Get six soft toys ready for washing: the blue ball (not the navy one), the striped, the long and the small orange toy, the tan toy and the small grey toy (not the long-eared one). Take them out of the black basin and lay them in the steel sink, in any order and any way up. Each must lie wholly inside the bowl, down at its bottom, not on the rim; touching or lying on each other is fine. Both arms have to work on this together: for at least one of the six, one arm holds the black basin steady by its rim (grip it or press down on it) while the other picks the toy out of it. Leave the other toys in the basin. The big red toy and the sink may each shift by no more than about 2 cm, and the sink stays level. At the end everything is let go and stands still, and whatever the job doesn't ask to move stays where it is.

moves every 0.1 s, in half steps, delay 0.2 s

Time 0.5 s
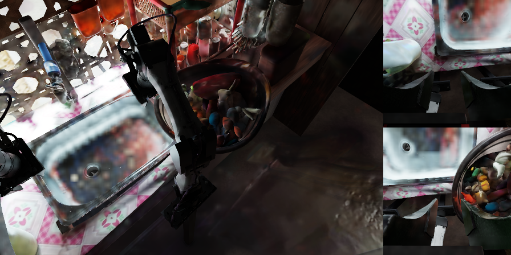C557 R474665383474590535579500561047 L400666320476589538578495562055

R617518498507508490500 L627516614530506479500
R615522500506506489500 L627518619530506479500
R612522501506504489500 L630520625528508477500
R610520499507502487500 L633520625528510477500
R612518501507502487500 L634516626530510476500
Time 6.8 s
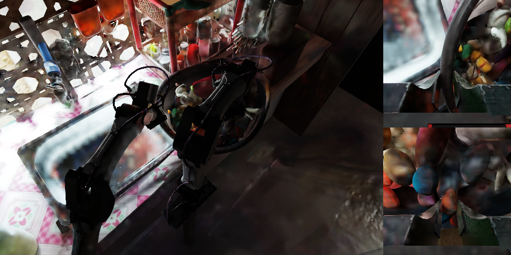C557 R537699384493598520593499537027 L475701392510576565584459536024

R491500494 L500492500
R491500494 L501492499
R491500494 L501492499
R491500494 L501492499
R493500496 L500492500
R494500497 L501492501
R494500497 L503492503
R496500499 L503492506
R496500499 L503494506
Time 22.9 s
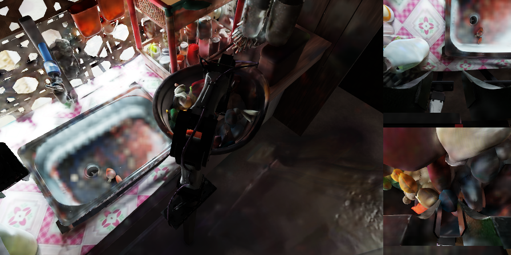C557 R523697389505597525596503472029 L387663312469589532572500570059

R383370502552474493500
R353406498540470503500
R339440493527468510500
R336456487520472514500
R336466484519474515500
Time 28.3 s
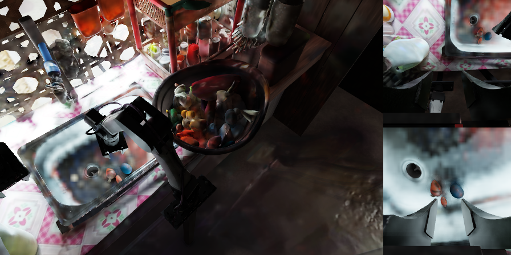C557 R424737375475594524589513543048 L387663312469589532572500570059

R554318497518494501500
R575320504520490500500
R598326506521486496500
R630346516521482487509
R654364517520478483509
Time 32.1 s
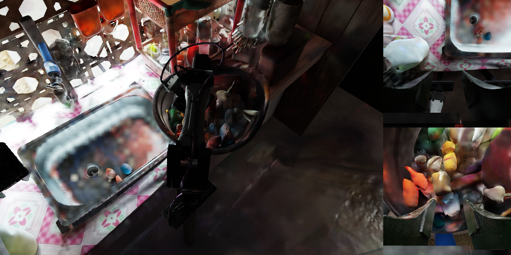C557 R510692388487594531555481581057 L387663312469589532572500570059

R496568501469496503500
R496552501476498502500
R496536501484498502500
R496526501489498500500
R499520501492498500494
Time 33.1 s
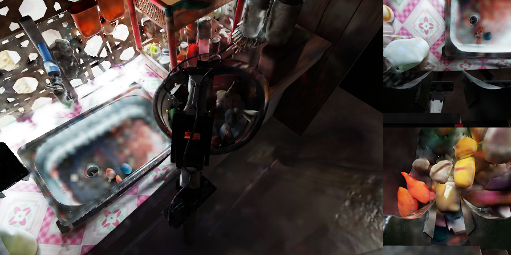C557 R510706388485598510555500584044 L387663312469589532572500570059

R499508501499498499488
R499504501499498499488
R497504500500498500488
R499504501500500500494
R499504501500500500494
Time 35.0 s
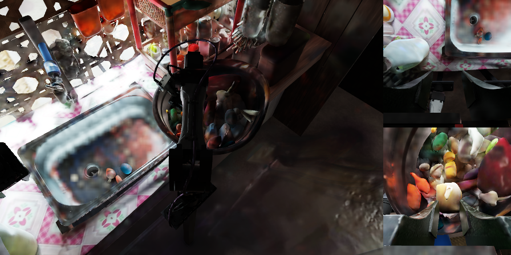C557 R498683390483589542551471581038 L387663312469589532572500570059

R346482520490558535500
R347496524490560538500
R349506534496560538500
R345512544502558541500
R348530555503554540500
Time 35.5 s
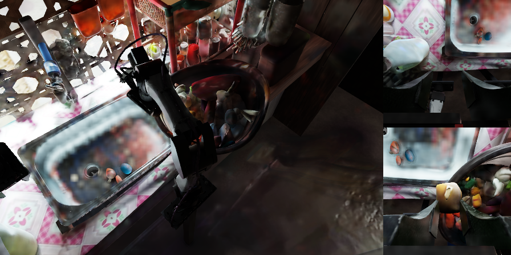C557 R463687389476592531566491575038 L387663312469589532572500570059

R351548561506550540500
R365572563507546535500
R377594562506540531500
R396614563507534527500
R407622569509530525500
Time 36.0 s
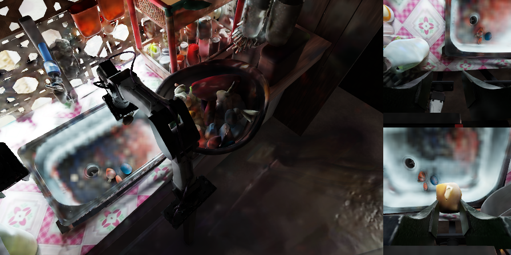C557 R436707392471592528580507560038 L387663312469589532572500570059

R424626568511526523500
R431628570514520520500
R441628566513516515500
R450630563511512511500
R459604555509512506500
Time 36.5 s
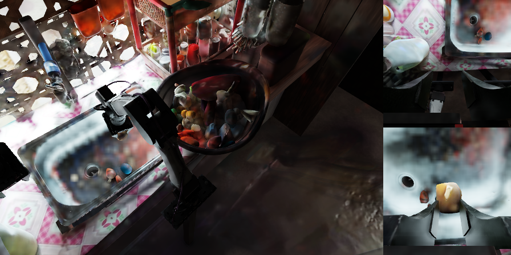C557 R427743396473593525585511551038 L387663312469589532572500570059

R468578550507510504500
R468538550509510506500
R461510557513510507500
R461494557514508508500
R465492553513508507500
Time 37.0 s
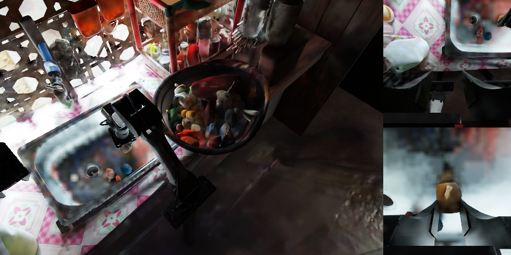C557 R427766396478595520586510550038 L387663312469589532572500570059

R471488547513508507521
R472484545513508507521
R475484545514508508515
R478480543513508507500
R478476543513508507500
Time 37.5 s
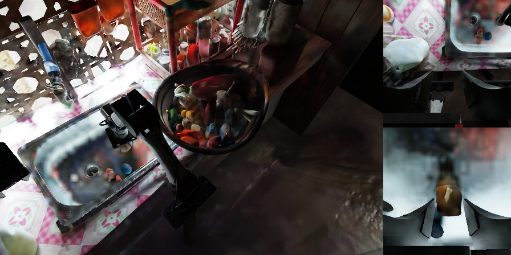C557 R425768397477595520586510550058 L387663312469589532572500570059

R479478541511508506500
R482480536511508506500
R490486524507508504500
R500496511503506500500
R503496506
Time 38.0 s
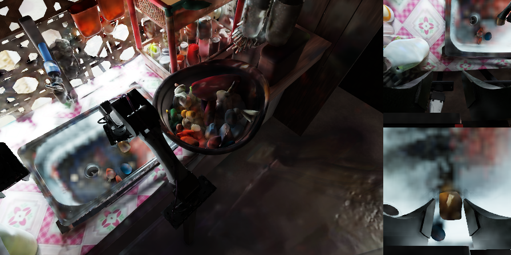C557 R422765402475593526587510548058 L387663312469589532572500570059

R501496504
hold
hold
hold
R501482496
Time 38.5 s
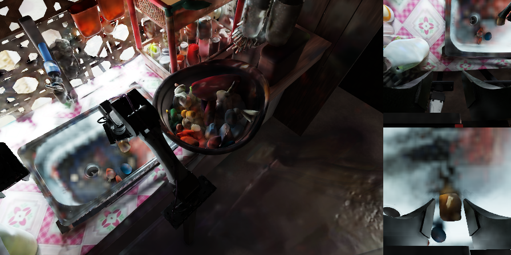C557 R422765403475593527588510547058 L387663312469589532572500570059

R501462496
R506412491501498501500
R508362491504498504500
R508310491510498510500
R513288487511498511500
R529298473510496507500
R544318461504494501500
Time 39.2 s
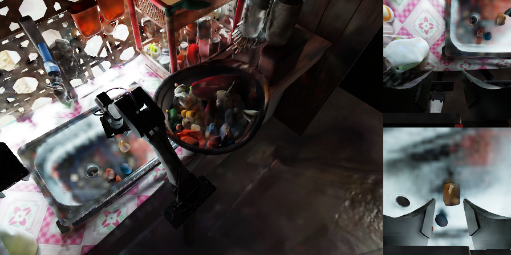C557 R421742403471591531587511548058 L387663312469589532572500570059

R560328458504488496500
R569326458508482494500
R593330457511474489500
R613338454514468486500
R641360448515458479494
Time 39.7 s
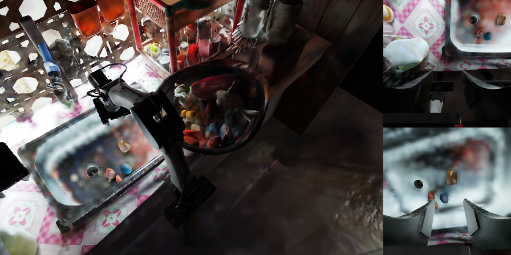C557 R428709398468588535585510552058 L387663312469589532572500570059

R659382441515450473494
R678412434514440466488
R685438429514434460488
R689472422511426457488
R690502418508422455494
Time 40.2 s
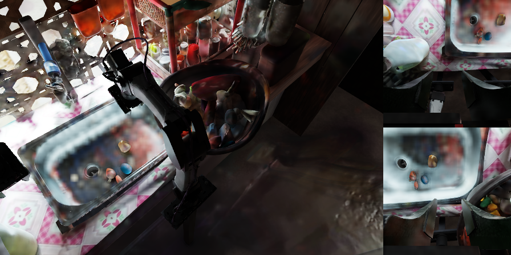C557 R458685393473587541572490569044 L387663312469589532572500570059

R678520422508422455500
R662526429508420458500
R614524444507428467500
R573520457504436476500
R524516473501450487500
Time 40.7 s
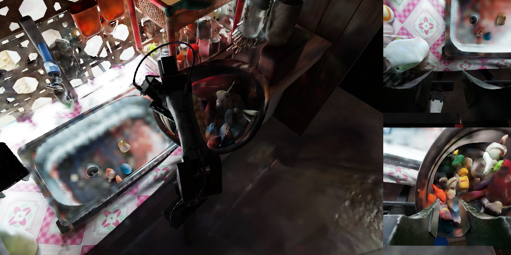C557 R496685383485590540543470585039 L387663312469589532572500570059

R498514479499462496500
R490510482499476501500
R489510480497484503500
R490510479499488504500
R490510479497490506500
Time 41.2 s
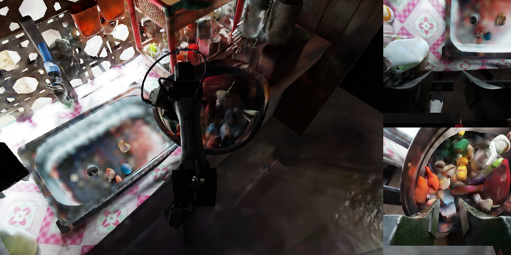C557 R500686382484591538524466591039 L387663312469589532572500570059

R493506482499492504500
R494502489
R496502493
R499502496
hold
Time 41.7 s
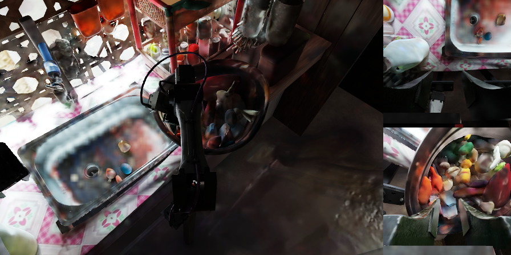C557 R499687379480591537521467592039 L387663312469589532572500570059

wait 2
R501514501493498499500
R500528503487496499500
R497560503470496496500
R496590504455494495500
R494596503452496495500
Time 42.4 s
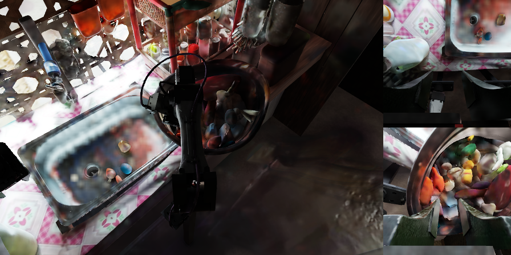C557 R499691379480593530519474595039 L387663312469589532572500570059

R496588501453498496500
R496562501467498496500
R494542506477498497500
R496526504487498499500
R496516504493498499500
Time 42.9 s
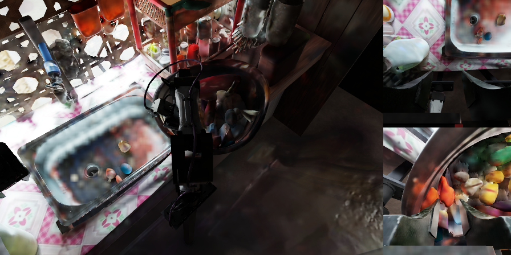C557 R499705379482598505519499598039 L387663312469589532572500570059

R496510504
R496510504
R496510504496498499494
R496510504496498499494
R496508504496498499488
R499506504499500499488
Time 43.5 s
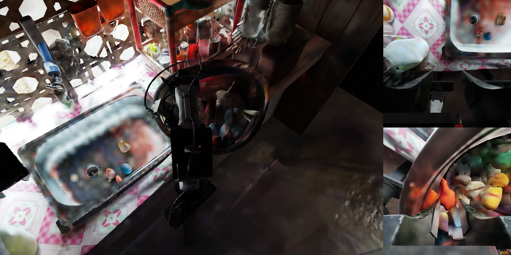C557 R499706379482598503518501598034 L387663312469589532572500570059

R501502504501500499488
R501500504501502499488
R501500504501502499488
R501500501500500500490
R503500500500500500494
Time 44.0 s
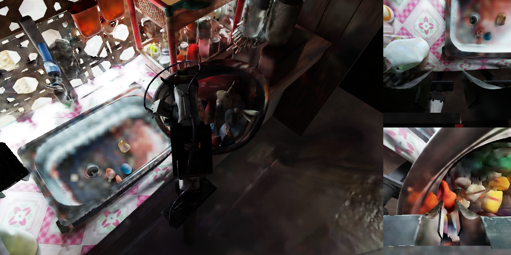C557 R498707379482598502517501598019 L387663312469589532572500570059

R501500499499500499494
R501500499499502499494
R501498499500502500504
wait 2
R503482500508500500500
R501466501517500500500
R501424501537500503500
R501386504558500504500
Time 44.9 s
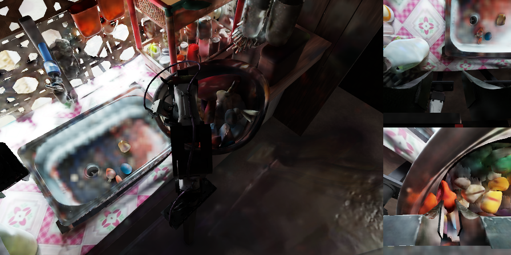C557 R498707379482598503517501598019 L387663312469589532572500570059

R494352506569502507500
R486336509574504508500
R434362508551516514500
R385398502528528522500
R347452501503540531500
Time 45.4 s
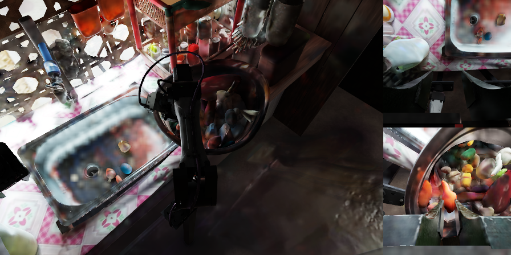C557 R495683380478589540518463591019 L387663312469589532572500570059

R343488506488558535500
R345520515483568537500
R340536525483570537500
R349562528486566537500
R353576529489560537500
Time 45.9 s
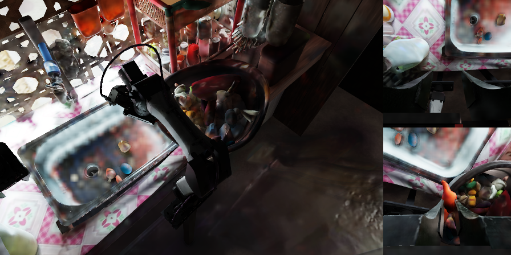C557 R459687377474591532540480589019 L387663312469589532572500570059

R374608531492552531500
R390636529490544524500
R415652529490534518500
R425656533494528517500
R442658533497520514500
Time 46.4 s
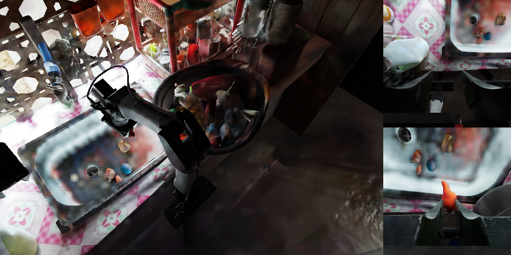C557 R442712377476594526561494579019 L387663312469589532572500570059

R451662530499512513500
R459662527497508509500
R466662529494506503500
R468634527493504501500
R469606523493502499500
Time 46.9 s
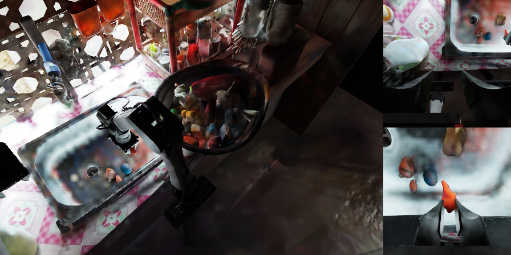C557 R439748378484597519567497574019 L387663312469589532572500570059

R465564527497502503500
R459538533501502507500
R468524527501502507500
R478522517499502504500
R483516514499502504521
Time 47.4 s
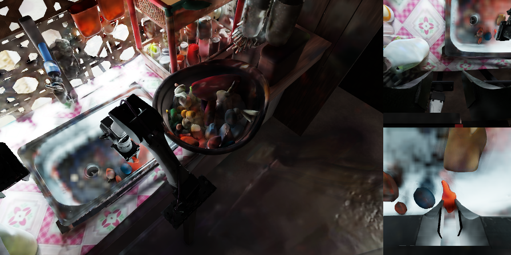C557 R438765379490599513567497574019 L387663312469589532572500570059

R485508513500502506521
R485502513501502507516
R483500514501502507500
R485500513500502506500
R486500511500502506500
